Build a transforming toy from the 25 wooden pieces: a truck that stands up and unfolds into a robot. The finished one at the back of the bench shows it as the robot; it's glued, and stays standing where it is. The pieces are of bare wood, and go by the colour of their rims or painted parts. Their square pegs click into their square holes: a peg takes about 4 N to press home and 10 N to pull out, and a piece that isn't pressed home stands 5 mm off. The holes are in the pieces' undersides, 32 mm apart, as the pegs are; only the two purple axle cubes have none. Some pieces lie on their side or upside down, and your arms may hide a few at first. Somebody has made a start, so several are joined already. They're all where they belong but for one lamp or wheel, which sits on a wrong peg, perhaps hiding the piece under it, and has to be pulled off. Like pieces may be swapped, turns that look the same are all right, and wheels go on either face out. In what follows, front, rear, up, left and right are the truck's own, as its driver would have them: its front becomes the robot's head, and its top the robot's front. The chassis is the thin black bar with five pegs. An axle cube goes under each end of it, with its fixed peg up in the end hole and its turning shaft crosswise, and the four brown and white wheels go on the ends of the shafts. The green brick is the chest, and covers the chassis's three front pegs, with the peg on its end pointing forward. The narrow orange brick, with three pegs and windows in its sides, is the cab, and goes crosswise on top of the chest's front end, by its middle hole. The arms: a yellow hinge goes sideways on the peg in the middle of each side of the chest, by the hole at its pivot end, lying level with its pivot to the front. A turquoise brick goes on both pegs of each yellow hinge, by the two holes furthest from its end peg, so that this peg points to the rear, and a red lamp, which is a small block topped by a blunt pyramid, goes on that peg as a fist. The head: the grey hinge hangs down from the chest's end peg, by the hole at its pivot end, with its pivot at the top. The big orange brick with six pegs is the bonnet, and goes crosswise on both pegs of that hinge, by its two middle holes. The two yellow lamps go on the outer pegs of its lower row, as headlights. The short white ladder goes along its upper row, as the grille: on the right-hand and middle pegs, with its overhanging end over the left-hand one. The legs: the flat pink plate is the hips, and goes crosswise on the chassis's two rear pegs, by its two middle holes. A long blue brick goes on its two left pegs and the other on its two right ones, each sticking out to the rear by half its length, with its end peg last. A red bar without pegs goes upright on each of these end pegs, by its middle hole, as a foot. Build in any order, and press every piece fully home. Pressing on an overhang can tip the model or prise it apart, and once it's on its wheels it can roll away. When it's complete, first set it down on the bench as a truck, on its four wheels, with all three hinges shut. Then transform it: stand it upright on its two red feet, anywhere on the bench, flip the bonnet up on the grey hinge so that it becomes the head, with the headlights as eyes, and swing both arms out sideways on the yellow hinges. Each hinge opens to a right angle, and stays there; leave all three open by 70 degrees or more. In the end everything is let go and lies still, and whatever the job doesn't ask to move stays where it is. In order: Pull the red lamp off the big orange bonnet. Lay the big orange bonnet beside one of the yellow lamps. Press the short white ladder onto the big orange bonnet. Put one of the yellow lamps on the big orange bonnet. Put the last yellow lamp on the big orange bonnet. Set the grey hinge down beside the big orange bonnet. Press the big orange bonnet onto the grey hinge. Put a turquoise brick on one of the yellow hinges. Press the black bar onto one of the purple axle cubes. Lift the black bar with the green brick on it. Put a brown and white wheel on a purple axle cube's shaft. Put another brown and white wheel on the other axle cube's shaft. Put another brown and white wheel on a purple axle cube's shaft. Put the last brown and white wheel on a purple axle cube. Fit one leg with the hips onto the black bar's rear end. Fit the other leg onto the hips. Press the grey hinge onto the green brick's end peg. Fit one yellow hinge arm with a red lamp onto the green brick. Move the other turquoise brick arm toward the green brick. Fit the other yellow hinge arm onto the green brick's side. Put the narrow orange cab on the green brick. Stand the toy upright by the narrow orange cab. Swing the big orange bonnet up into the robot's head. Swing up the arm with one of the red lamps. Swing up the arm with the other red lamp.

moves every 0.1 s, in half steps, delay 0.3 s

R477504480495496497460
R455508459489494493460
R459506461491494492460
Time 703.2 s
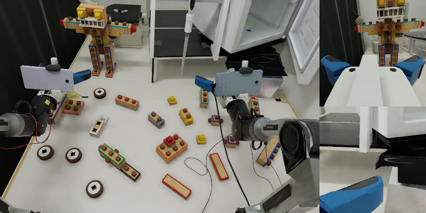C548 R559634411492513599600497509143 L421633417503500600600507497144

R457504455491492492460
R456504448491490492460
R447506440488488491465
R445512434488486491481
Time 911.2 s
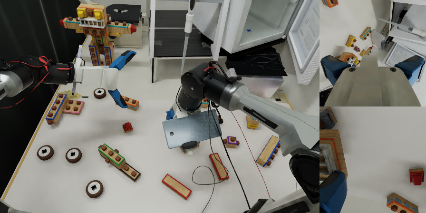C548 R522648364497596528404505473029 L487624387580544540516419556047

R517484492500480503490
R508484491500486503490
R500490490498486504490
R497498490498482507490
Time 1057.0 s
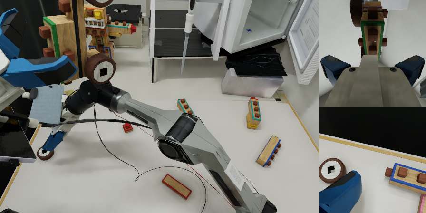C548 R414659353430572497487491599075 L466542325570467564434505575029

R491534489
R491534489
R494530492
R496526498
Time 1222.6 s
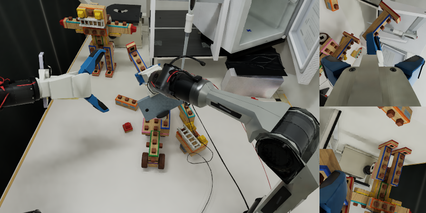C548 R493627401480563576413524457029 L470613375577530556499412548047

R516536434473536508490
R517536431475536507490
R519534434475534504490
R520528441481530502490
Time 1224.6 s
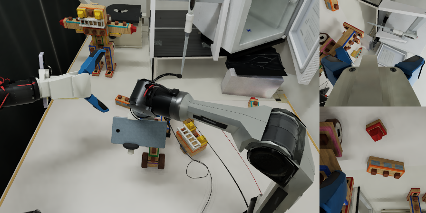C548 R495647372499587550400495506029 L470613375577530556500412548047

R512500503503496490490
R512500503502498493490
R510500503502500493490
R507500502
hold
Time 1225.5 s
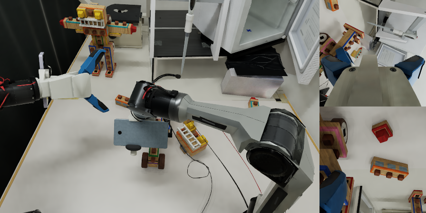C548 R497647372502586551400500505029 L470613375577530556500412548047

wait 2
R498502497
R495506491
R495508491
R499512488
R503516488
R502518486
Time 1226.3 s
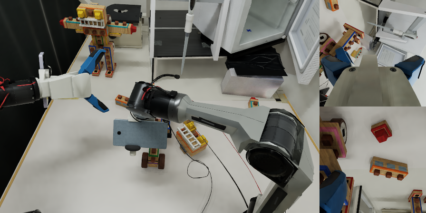C548 R497647372502586551400499505029 L470613375577530556500412548047

R498514491
R495506497
R494502499
R494502499
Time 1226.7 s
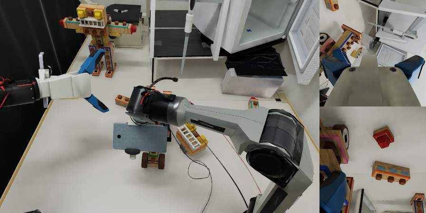C548 R497649370504586551400501506029 L470613375577530556500412548047

R496502498
R496502498
R496500498
hold
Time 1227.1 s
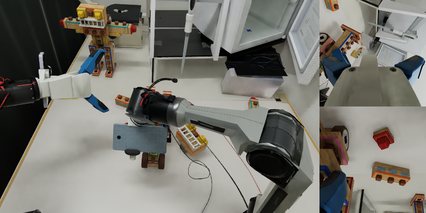C548 R497650369503586551400501506029 L470613375577530556500412548047

hold
hold
hold
hold
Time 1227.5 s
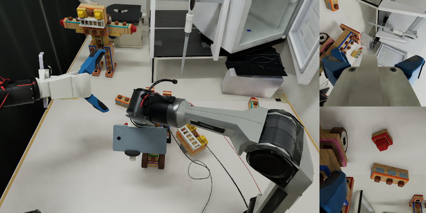C548 R497651369503586551400500505029 L470613375577530556500412548047

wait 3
R500506500
R500512500
R500518500
R498516501
R498512501
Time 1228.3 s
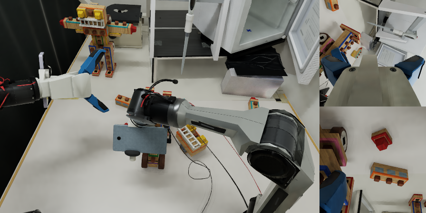C548 R497650369502586551400500505029 L470613375577530556500412548047

R500510500
R501508502
R501508502
R501508502
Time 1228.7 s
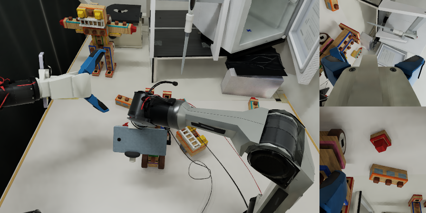C548 R497652369502586551400499505029 L470613375577530556500412548047

R503508500
R503508500
R501506502
R500504500
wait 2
R510528487493504498490
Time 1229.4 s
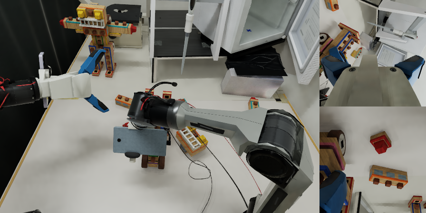C548 R496652369502586551400499505029 L470613375577530556500412548047

R517554474488508494490
R516552475488506494490
R526568465483508491490
R535588454478510485490
R536590452476508483490
R537588450476508483490
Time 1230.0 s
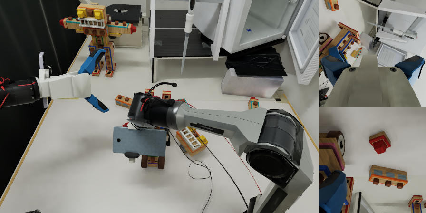C548 R496653369501586551400498506029 L470613375577530556500412548047

R536586452478508485490
R534584453478508485490
R521550471485504491490
R507518489495500497490
R502504496499498498490
R498488501502498499490
R500492500
R502498496
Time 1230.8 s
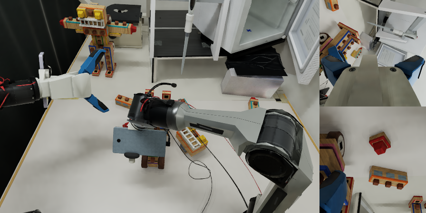C548 R496653369501586551400498506029 L470613375577530556500412548047

R502500496
R502500496
R502500496
R501500494
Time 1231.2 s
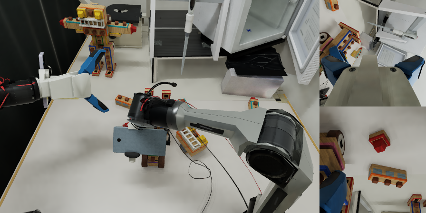C548 R496652370501585552400499505029 L470613375577530556500412548047

R499500496
hold
hold
hold
hold
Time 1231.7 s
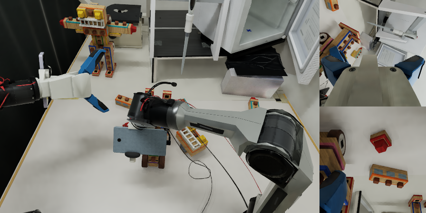C548 R497652370502586552400499505029 L470613375577530556500412548047

hold
R510526487493502498490
R519552475487506493490
R521562468484508492490
R531582455480510488490
R541604445474510483490
R540598448476510483490
R540596448476510483490
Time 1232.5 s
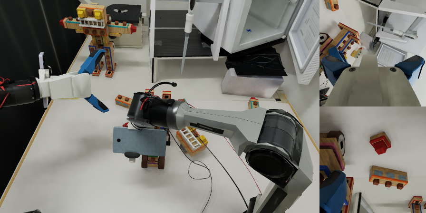C548 R496653369502586551400499505029 L470613375577530556500412548047

R541600445474510483490
R540598448475510484490
R540594448475510484490
R522556470487506490490
R507518492498500497490
R500504500502498499490
R497486510506496501490
R499492506
R501496504
hold
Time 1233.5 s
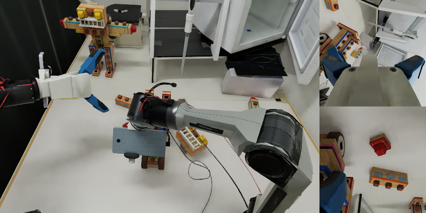C548 R496653369502586551400498506029 L470613375577530556500412548047

hold
R513526490493502495490
R523550477488506491490
R533572464482508486490
R532574462482508486490
R540592451476510483490
R550612438471512479490
R553614435470512478490
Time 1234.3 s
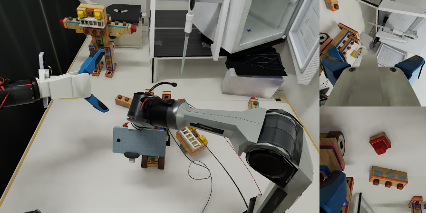C548 R496653369502586551400499506029 L470613375577530556500412548047

R553612435470514478490
R555614431468514479490
R554610432470514481490
R555608434470514481490
R543586448476512483490
R533564461483508488490
R522546473489506493490
R512530486493502495490
R503508498499500498490
R496486508506496501490
R497490505
R500494503
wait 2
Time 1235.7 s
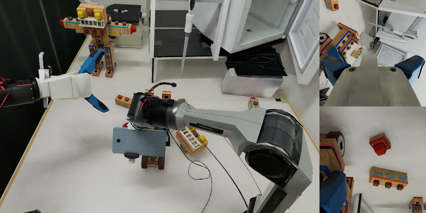C548 R496653369502586551400499506029 L470613375577530556500412548047

R501486502
R501472502
R500470503500500497490
R495472504502502496490
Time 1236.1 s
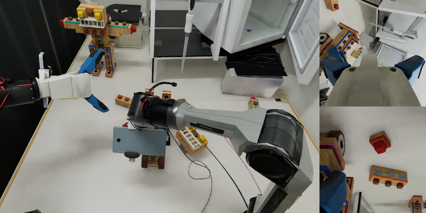C548 R496653369502586551400499505029 L470613375577530556500412548047

R495476509
R500484513
R504488515
R503490510
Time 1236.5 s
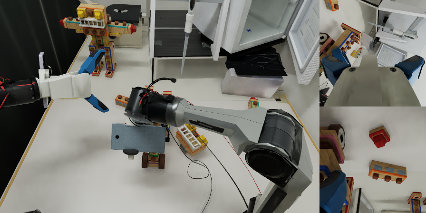C548 R496649370502586551400499505029 L470613375577530556500412548047

R503492508
R504494505
R504496505
R504496505
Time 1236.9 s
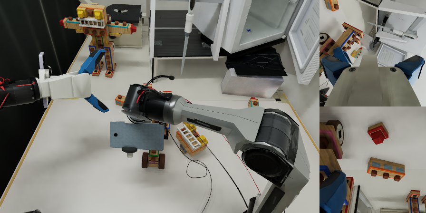C548 R495648371503585552400501505029 L470613375577530556500412548047

R504496505
R502496503
hold
hold
hold
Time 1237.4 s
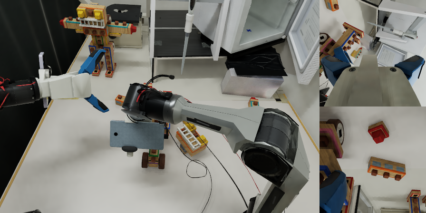C548 R495647371503585552400501505029 L470613375577530556500412548047

R506502498
R509506495498502501490
R511510494497502502490
R511512489
R507512487
R502510486
R497504490
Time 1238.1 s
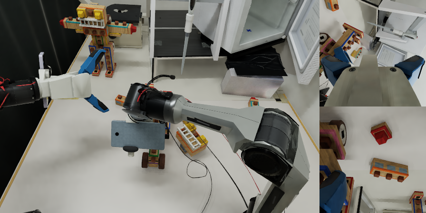C548 R496648371504586551400501506029 L470613375577530556500412548047

R492498493502498506490
R492494496502498506490
R492494499502498506490
R493494498504498505490
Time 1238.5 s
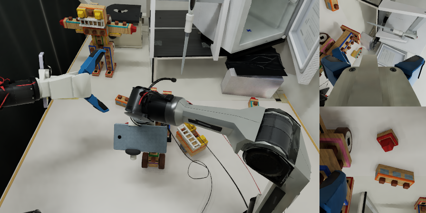C548 R499651370506587549400503508029 L470613375577530556500412548047

R493496498
R493496498
R496496501
R497496502
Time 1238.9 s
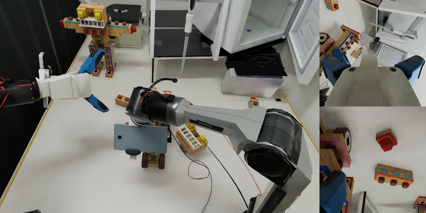C548 R498651370505587550400502507029 L470613375577530556500412548047

hold
hold
hold
hold
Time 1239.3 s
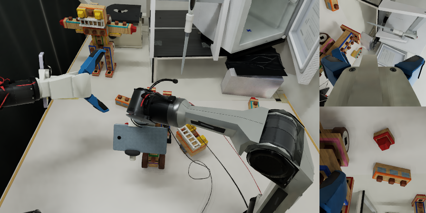C548 R498650369504586550400500507029 L470613375577530556500412548047

hold
R497500500
R493500498498498501490
R494500499
R494500499
R496500498
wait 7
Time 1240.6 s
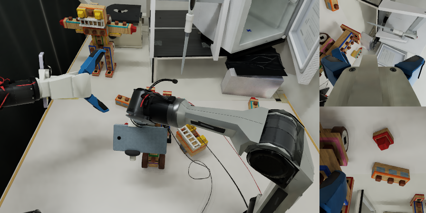C548 R497650369503586551400500506029 L470613375577530556500412548047

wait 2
R498504501
R498510504
R500516503
R501516502
R506516501
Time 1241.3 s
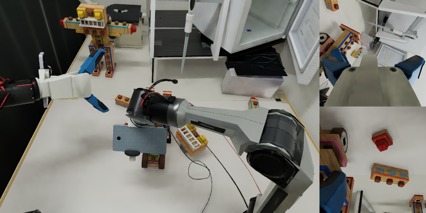C548 R497650369502586550400500505029 L470613375577530556500412548047

R507514499
R510514500
R510514500
R510514500
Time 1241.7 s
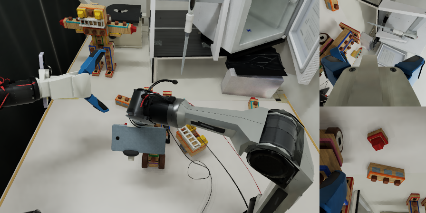C548 R495650369500586551400498505029 L470613375577530556500412548047

R508512501
R506510501
R506508501
R506508501
R504508499
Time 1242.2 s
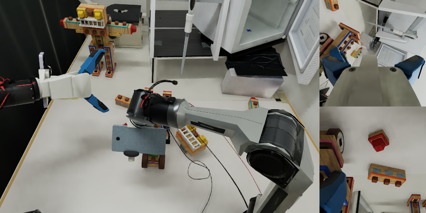C548 R496651369501586551400498505029 L470613375577530556500412548047

R503508498
R503506498
R503506498
R503506498
R503506498
R503506498
R503506498
R503504498
R503504498
R503504498
R503504498
R502504499
R502504499
R502504499
R502504499
R502504499
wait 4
R502492499
R502482499
R500482500
R499484498
R499484498
R499484498
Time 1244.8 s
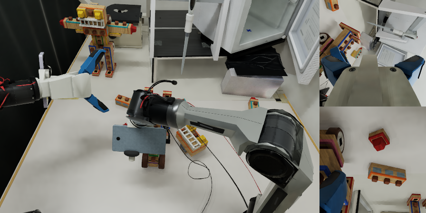C548 R496651370501586551400499505029 L470613375577530556500412548047

R499484498
R499484498
R497484500
R496486501
R494484505505498503490
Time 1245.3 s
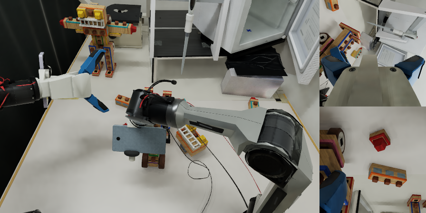C548 R496651370502586551400500505029 L470613375577530556500412548047

R493480508508498504490
R493480508505498503490
R495482509505498503490
R496484508505498503490
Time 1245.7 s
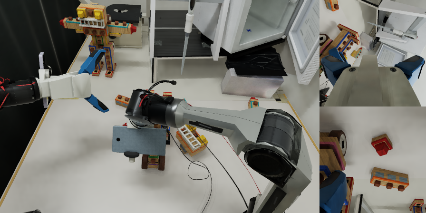C548 R497652368503587549400500506029 L470613375577530556500412548047

R494486505
R495490504
hold
hold
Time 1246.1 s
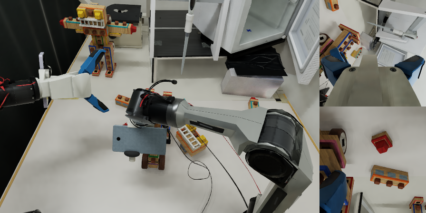C548 R497651369503586550400500506029 L470613375577530556500412548047

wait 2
R500502497
R502504496
R502504496
R500506497
R499504498
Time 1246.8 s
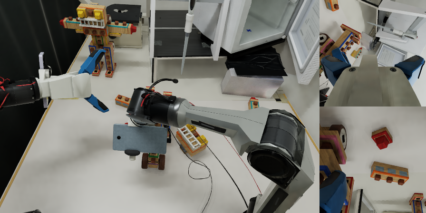C548 R497650369502586551400499506029 L470613375577530556500412548047

R499504498
R499504498
R499504498
hold
hold
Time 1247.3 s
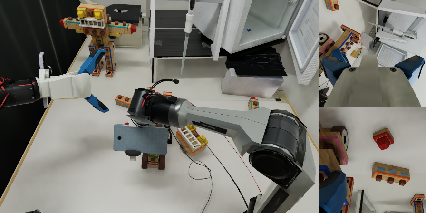C548 R498650369503586551400499506029 L470613375577530556500412548047

hold
hold
R499510498
R499520498
